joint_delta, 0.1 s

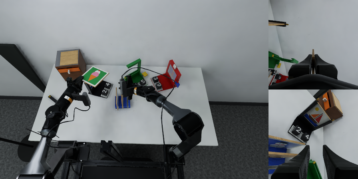R joints 35 97 -61 -88 -20 18, 351 37 202, 46 74 -50, 68 7 73, 26. L joints 2 49 -34 81 -18 4, 317 235 321, 95 -26 -18, 20 5 98, 5. Camera -98 -50 1001, 47 1 -88, 3 -100 1

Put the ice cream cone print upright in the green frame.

R474455550523438432500 L501501503497494505495
